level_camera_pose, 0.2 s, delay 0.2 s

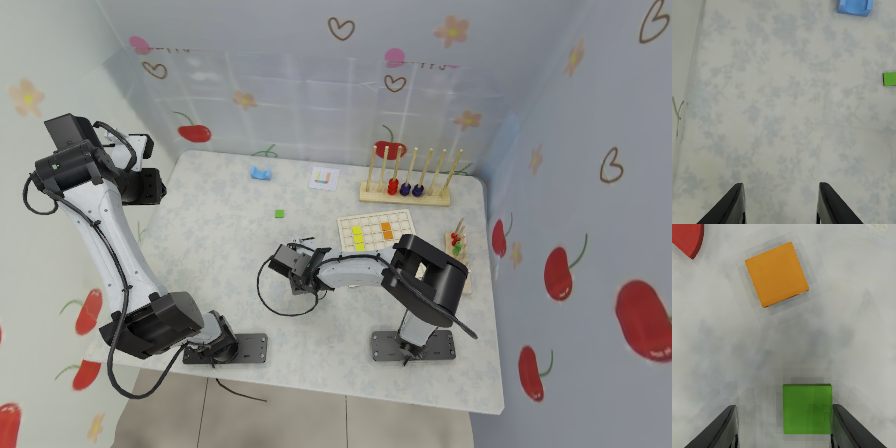R -80 882 341, -14 93 35, 97 6 25, 43. L -384 589 422, -2 86 51, 100 1 2, 34. Camera 914, -1 87 50, 100 1 0
R480721335486593535597506525043 L404647355498586551600501502034

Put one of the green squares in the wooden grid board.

R483725334491594533597500525044 L404647355498586551600501502033
